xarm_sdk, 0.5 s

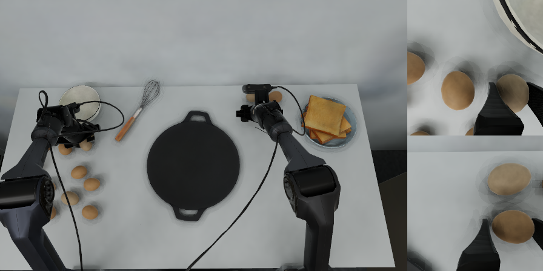R 521 -217 22, 44 -1 -90, -1 -100 1, 59. L 430 345 24, 5 1 -100, 30 -95 1, 41. Camera 67 -48 985, 36 1 -93, -2 -100 -1
right.set_servo_cartesian([521.2, -217.5, 21.8, 179.5, -25.8, -0.2])
right.set_gripper_position(501)
left.set_servo_cartesian([430.2, 344.5, 24.2, 179.5, -3.0, 17.6])
left.set_gripper_position(347)

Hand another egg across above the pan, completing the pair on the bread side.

right.set_servo_cartesian([497.6, -196.5, 89.7, 186.8, -24.6, -8.3])
right.set_gripper_position(494)
left.set_servo_cartesian([420.8, 320.2, 79.8, 174.9, -5.6, 16.2])
left.set_gripper_position(306)
